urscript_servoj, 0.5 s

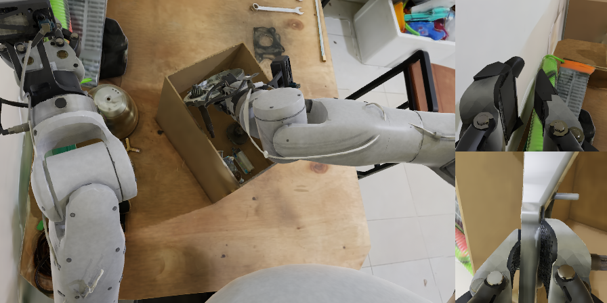R joints 8 -65 -16 -104 123 19 -64, 493 -14 211, 65 13 -75, -66 -40 -64, 13. L joints 81 -92 -87 -134 105 14 -46, 487 304 419, 95 31 0, 31 -95 0, 7. Camera 151 192 848, 29 -30 -91, -9 -96 28
servoj([0.1468, -1.1403, -0.2776, -1.8150, 2.1519, 0.3296, -1.1174]) # right
rq_move(228) # right
servoj([1.4149, -1.6082, -1.5226, -2.3470, 1.8379, 0.2422, -0.8014]) # left
rq_move(239) # left

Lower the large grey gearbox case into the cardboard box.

servoj([-0.0030, -1.1695, -0.3255, -1.7243, 1.9987, 0.2868, -1.0584]) # right
rq_move(255) # right
rq_move(241) # left
